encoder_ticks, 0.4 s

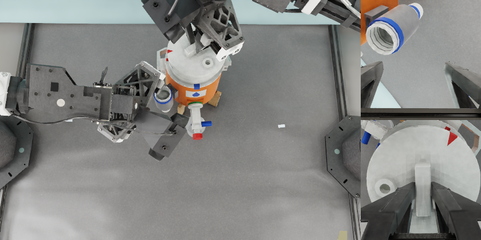R joints -22 17 -21 10 88 -60, 167 -35 254, -14 19 -97, 82 58 -1, 14. L joints 1 1 12 21 68 29, 74 71 185, 34 -17 -93, -75 54 -37, 62. Camera -145 -12 810, 28 1 -96, 2 -100 0
1798,2243,1813,2158,3051,1366,14,2055,2055,2181,2292,2820,2380,62

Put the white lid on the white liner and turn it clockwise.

1800,2234,1815,2168,3043,1359,0,1969,2023,2272,2495,2762,2585,63
